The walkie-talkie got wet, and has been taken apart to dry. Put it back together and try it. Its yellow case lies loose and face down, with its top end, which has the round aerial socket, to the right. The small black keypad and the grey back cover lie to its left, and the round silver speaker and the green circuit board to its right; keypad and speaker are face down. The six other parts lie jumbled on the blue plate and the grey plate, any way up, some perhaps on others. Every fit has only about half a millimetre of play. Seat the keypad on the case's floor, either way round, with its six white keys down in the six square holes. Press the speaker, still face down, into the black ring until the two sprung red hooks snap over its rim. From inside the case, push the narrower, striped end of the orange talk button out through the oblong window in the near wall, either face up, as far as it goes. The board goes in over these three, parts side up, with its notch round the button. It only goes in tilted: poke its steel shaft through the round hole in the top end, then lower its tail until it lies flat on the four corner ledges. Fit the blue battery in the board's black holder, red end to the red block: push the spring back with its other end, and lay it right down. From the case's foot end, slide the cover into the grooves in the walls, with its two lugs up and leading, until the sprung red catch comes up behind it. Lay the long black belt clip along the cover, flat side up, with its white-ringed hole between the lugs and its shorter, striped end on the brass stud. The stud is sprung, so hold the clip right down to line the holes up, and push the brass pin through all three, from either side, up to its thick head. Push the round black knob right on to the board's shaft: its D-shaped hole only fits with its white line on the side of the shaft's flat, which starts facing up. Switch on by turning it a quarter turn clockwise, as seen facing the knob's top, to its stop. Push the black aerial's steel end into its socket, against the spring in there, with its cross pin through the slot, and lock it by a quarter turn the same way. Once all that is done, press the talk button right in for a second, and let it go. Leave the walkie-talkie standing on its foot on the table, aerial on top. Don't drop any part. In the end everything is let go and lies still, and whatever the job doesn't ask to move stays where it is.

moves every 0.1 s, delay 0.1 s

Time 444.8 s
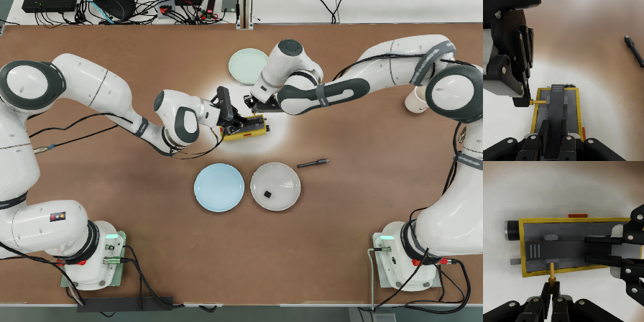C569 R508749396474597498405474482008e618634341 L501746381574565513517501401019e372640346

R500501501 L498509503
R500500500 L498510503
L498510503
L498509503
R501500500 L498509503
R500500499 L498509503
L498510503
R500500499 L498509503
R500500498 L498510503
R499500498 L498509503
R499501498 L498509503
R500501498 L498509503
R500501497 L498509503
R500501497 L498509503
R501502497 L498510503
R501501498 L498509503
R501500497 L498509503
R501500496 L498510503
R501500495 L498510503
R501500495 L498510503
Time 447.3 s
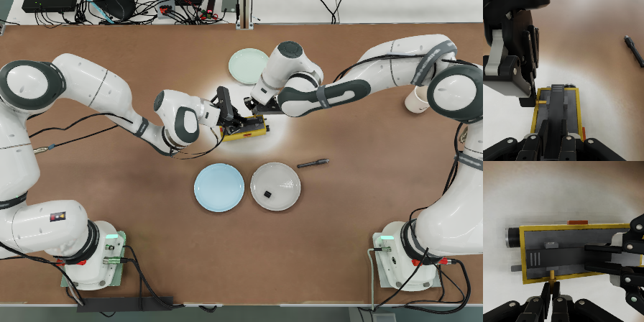C569 R508749394475597498405475482008e618633340 L501746381574565513517501401019e372640347

R501500495 L498509503
R501500495 L498509503
R501500495 L498510503
R501501495 L498509503
R501501495 L498509503
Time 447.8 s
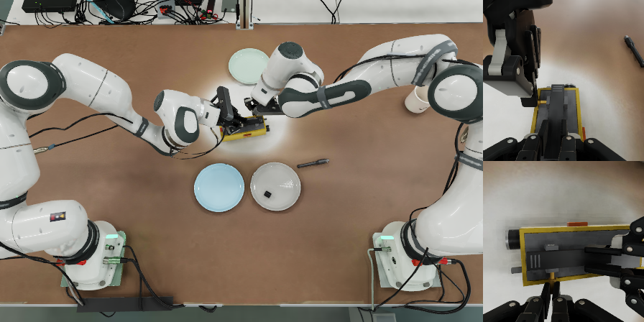C569 R508749393474597498405475483008e618633340 L501746381574565513517501401019e372640347

R501501495 L498509503
R501501495 L498509503
R501501494 L498509503
R501501494 L498509503
R501501494 L498509503
R501501494 L498509503
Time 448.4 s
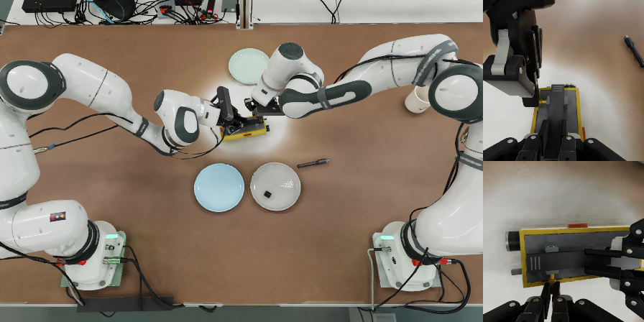C569 R508749392474597498405474483008e618632340 L501746381574565513517501401019e372640347

R501501493 L498509503
R501501493 L498509503
R501501493 L498509503
R501501494 L498509503
R501501494 L498509503
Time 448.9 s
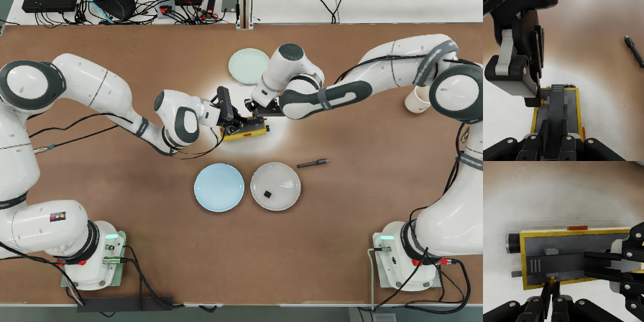C569 R509749391474597498405475483008e618632339 L501746381574565513517501401019e372640347

R501501495 L498509503
R500501495 L498509503
R500501496 L498509503
R500501496 L498509503
R500501495 L498509503
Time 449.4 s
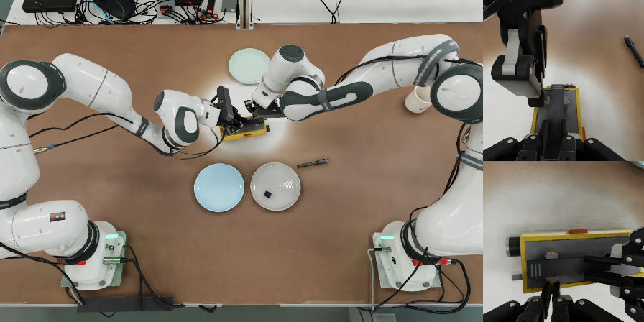C569 R509749391474597498405474483008e618632339 L501746381574565513517501401019e372640347

R501501495 L498509503
R501501495 L498509503
R501501494 L498509503
R501501494 L498509503
R501501494 L498509503
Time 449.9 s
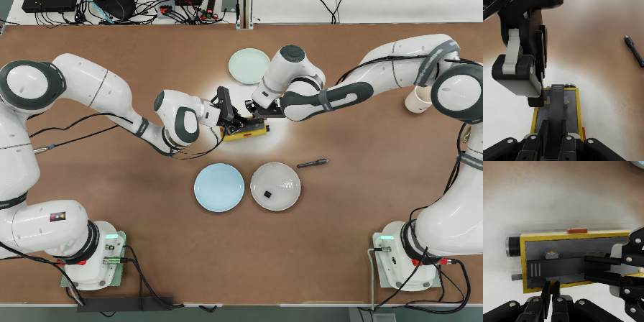C569 R509749390474596499405474483008e619631339 L501746381574565513517501401019e372640347

R501501494 L498509503
R501501493 L498509503
R501501493 L498509503
R501501493 L498509503
R501501493 L498509503
R500501493 L497509504
R500501493 L497509504
R500501494 L497509504
R500501493 L497509504
R500501493 L497509504
R500501493 L497509504
R500501493 L497509504
R500501493 L497509504
R500501493 L497509504
R500501493 L497509504
R500501493 L497509504
R500501493 L497509504
R500500500500500500492 L497509504
L497509504
L497509504
L497509504
L497509504
L497509504
L497509504
L497509504
L497509504
L497509504
L497509504
L497509504
R500500498 L497509505
R500500497 L497509506
R500500495 L497509506
R499499493 L497509507
R499499492 L497509508
R499499490 L496509509
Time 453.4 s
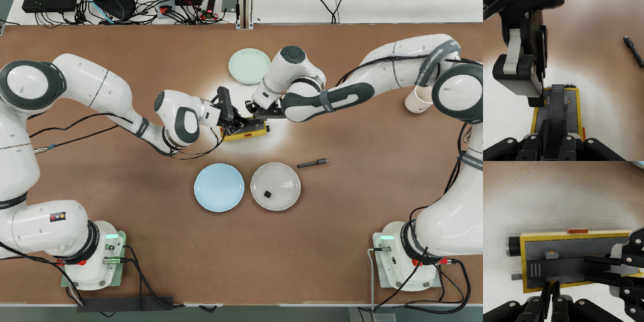C569 R509749390474596499405474483008e619631339 L501746381574565513516501401019e372640347

R499499490 L496509509
R499499490 L496509509
R499499490 L496509509
R499499491 L496509509
R499499491 L496509509
R499499491 L496509510
R499499491 L496509510
R499499491 L496509510
R499499493 L497507507
R499500495 L497505506
R499500496 L498504504500499500490
R499500499 L498502502
R499500501 L499500500
R499500502 L499498499500500500490
R499500502
R499500502
R499500502
R499500502
R499500502
R499500502
R499500502
R499500502
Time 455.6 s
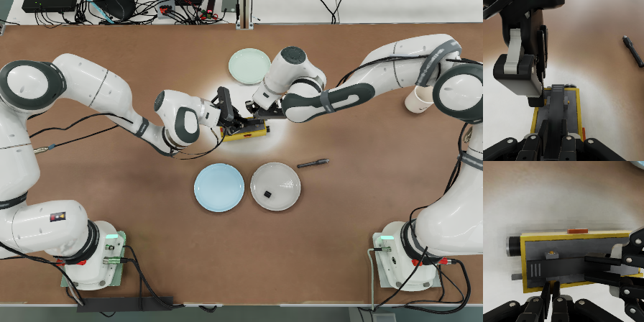C569 R509749390474596499405474483008e619631339 L501746381575565513516501401019e372640347

R499500503
R499500503
R499500503
R499500503
R499500503
R499500503
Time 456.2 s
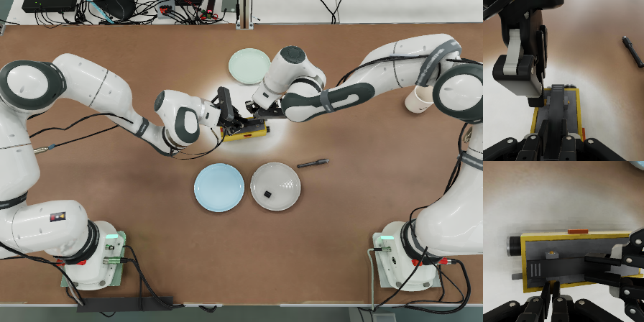C569 R509748390474597499405474482008e619631339 L501746381575565513516501401019e372640347

R499500503
R499500502
hold
hold
hold
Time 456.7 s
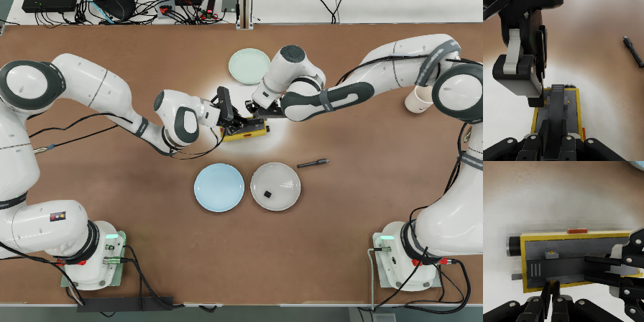C569 R509748390474596498405474482008e619631339 L501746381575565513516501401019e372640347

hold
hold
R500500501500501500522 L500499499500500500540
R500500500500500500522 L500499499500500500540
R500500500500500500522 L500499499500500500540
R499500499500500500513 L501499500500500500540
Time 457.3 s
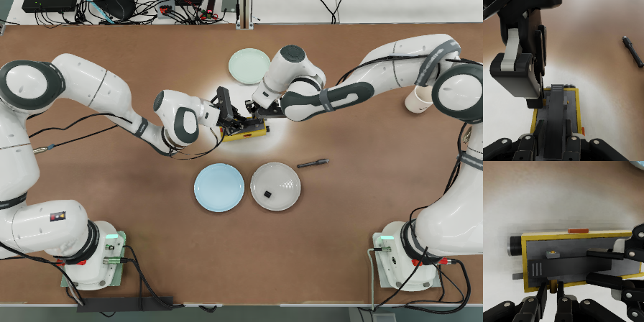C569 R509749391474597499405474482029e619631339 L501746380575565513516501401041e372640346

R497499497 L502500501500500500540
R497499497 L503500501500500500535
R498495497 L503501501500500500523
R500491497 L503501501500500500511
R503481498 L503502502
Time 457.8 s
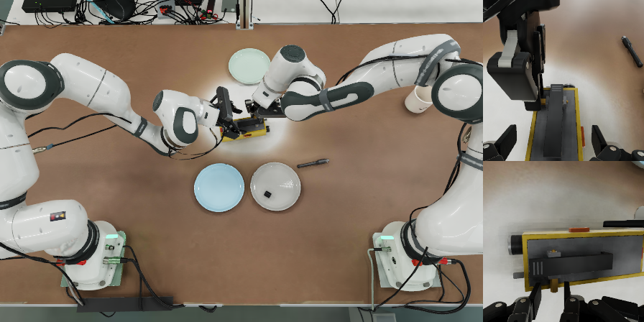C569 R509748391474597499405474482030e619631339 L500745380575565513516501401088e371639346

R507471499 L503502502
R517461494499498498500 L503502502
R526454489499496495500 L503503503
R539453475498491490500 L503503503
R549455461497486486500 L503503503
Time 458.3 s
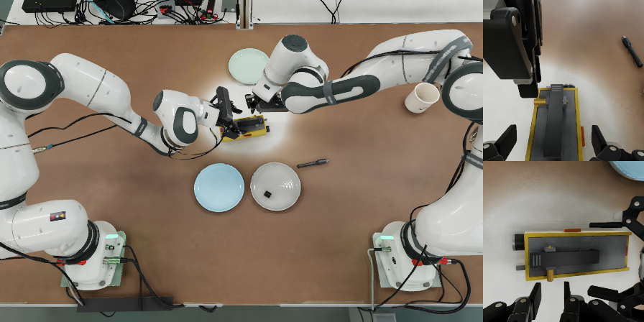C569 R511737389476597495405476479030e622626336 L501745380575565513516501401088e371639346

R561460445495481481500 L500500502
R568464437493478478500 L496497501
R573467433492477477500 L487491499
R574469433491476477500 L479484497
R574470435490476477500 L473478495499500505500
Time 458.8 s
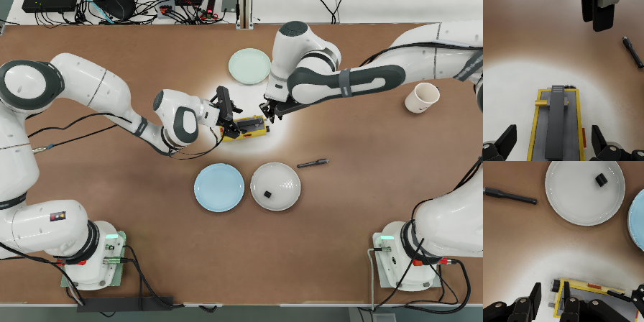C569 R531722367504598479411494454030e627614327 L500744381575565514517502401088e372636345

R574471436488477478500 L468476492498500509500
R573471438487477479500e512479474 L473481490496501521500
R572471440486478480500e515485481 L478489489495501528500
R552481459491485486500 L485488495497500526500
R550483461490486487500 L496486501500498525500
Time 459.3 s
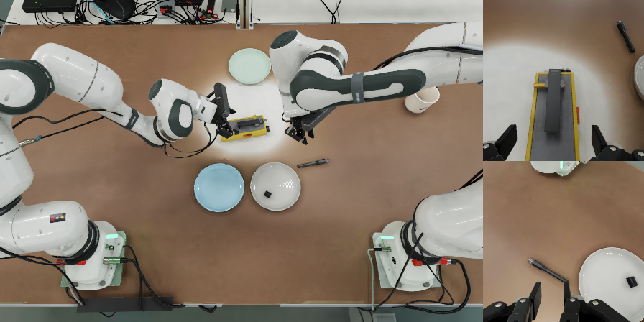C569 R554709343538587467430504429030e630607319 L492744378560580507514498401088e380621333

R535492476493492492500e517503505 L503481504500498523500
R543488467490489489500e520506509 L504496502496499527500
R532493477493493493500 L501503504496499525500
R533494475492492493500 L503512506495500533500
R534497474492492493500e525518522 L503519506493500540500
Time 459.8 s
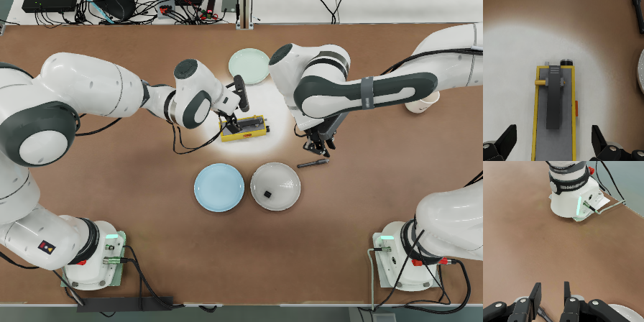C569 R566703331552576462440501420030e634608320 L495736378531595506516501401088e404609311

R531499478494493494500e526522525 L505524508492500545500
R525503484496495496500 L512528512492501547500
R515508495 L514536515493502541500
R510509501e522528527 L512544517494502537500
R508509505505501499500e521528527 L508546517495501527500
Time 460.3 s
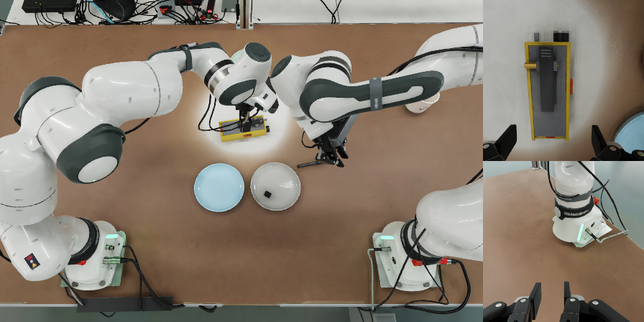C569 R573701323560569459447495416030e638612325 L496736376477597497516500401088e421621310

R506508505505501500500 L505543516497501518500
R504508505505502501500 L501534513498502510500
R503507506506502500500 L497523510498502506500
R504505504505501500500e511511509 L495515507498502504500
R504504501504500499500e507507505 L494512504498502503500
